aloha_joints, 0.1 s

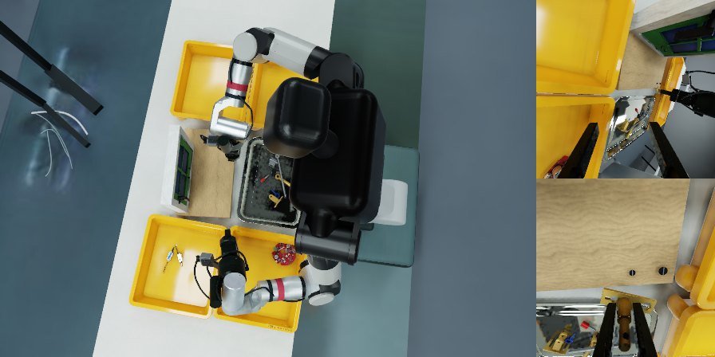R joints -93 -46 96 -98 -71 60 -9, 311 -101 80, 0 -1 -100, 0 -100 1, 16. L joints -11 23 29 -111 71 97 76, 269 247 144, 23 -67 -71, 24 -67 70, 63. Camera 127 276 1457, 3 -20 -98, -99 -14 0
[-0.185, 0.402, 0.501, -1.929, 1.242, 1.684, 1.327, 0.99, -1.631, -0.807, 1.680, -1.710, -1.238, 1.042, -0.151, 0.25]

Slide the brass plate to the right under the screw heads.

[-0.185, 0.402, 0.501, -1.929, 1.242, 1.684, 1.327, 0.99, -1.665, -0.812, 1.728, -1.648, -1.306, 0.996, -0.351, 0.00]
